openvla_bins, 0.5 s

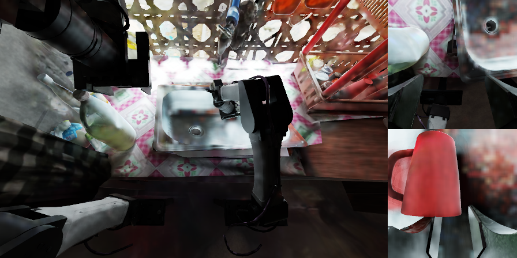R 193 -83 765, 59 17 79, 4 97 -24, 37. L -153 -94 319, -1 -6 100, 100 -2 1, 87. Camera 558, 1 -43 -90

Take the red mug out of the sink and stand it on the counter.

128 128 128 129 129 128 106 128 128 128 128 128 128 255
